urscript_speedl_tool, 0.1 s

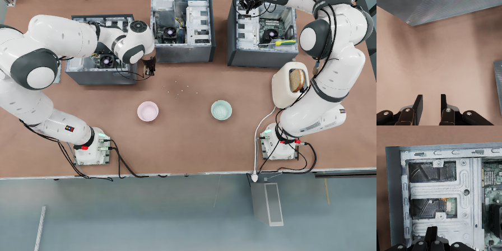R 344 934 920, 3 100 8, 100 -2 -7, 4. L -191 1038 596, 0 100 0, 19 0 98, 27. Camera 1144, 1 97 26, 100 -1 0

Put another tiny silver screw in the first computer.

speedl(in_tool([0.111, 0.092, 0.000, 0.00, 0.00, 0.00]), a=5) # right
rq_move(254) # right
speedl(in_tool([-0.081, -0.046, 0.075, -0.01, 0.01, 0.05]), a=5) # left
rq_move(179) # left
